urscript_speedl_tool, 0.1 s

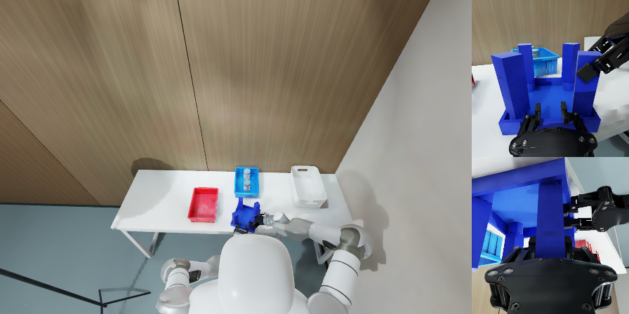R 90 1157 569, -54 75 37, -55 1 -83, 31. L 33 1231 573, 31 3 95, 95 -1 -31, 34. Camera 1269, -1 72 69, 100 1 0

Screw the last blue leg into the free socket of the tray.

speedl(in_tool([0.000, 0.000, 0.000, 0.00, 0.00, 0.00]), a=5) # right
rq_move(56) # right
speedl(in_tool([0.000, 0.000, 0.000, 0.00, 0.00, 0.00]), a=5) # left
rq_move(133) # left
